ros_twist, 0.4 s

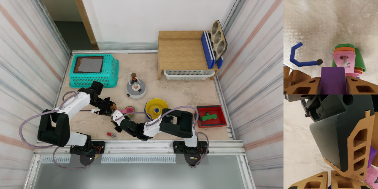R 158 153 69, 54 76 -36, 81 -58 1, 0. L 201 149 77, -8 -59 -80, 100 -9 -3, 21. Camera -168 -28 960, 48 1 -88, 0 -100 -1

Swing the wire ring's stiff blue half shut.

right_twist: {linear: {x: 0.002, y: -0.002, z: 0.001}, angular: {x: 0.00, y: -0.01, z: -0.02}}
right_gripper: {position: 0.000}
left_twist: {linear: {x: -0.004, y: -0.003, z: 0.000}, angular: {x: -0.01, y: 0.02, z: 0.00}}
left_gripper: {position: 0.000}
